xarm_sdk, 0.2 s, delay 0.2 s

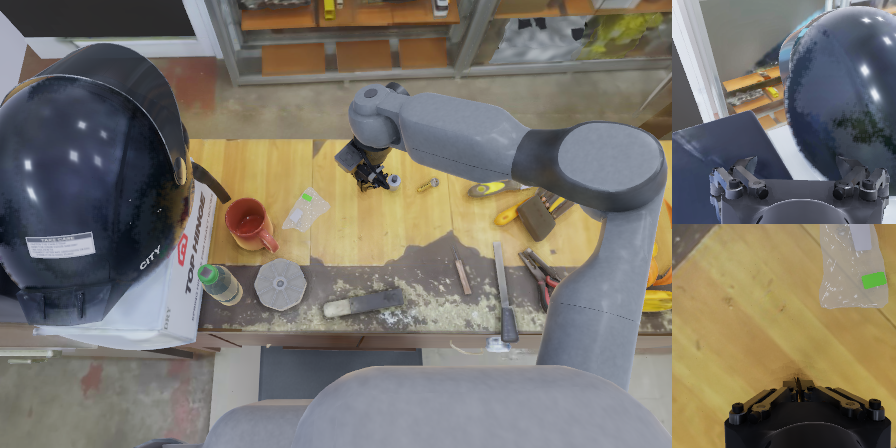R 528 -51 10, 0 0 -100, 69 72 1, 5. L 301 570 370, 72 -40 -57, -48 -88 0, 89. Camera 112 17 926, 34 0 -94, -1 -100 0
right.set_servo_cartesian([528.0, -51.3, 9.7, 179.7, 0.0, 136.3])
right.set_gripper_position(43)
left.set_servo_cartesian([301.1, 570.0, 370.5, -179.9, -55.3, -29.0])
left.set_gripper_position(850)

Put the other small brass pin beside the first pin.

right.set_servo_cartesian([527.4, -51.6, 20.8, 179.7, 0.0, 136.3])
right.set_gripper_position(116)
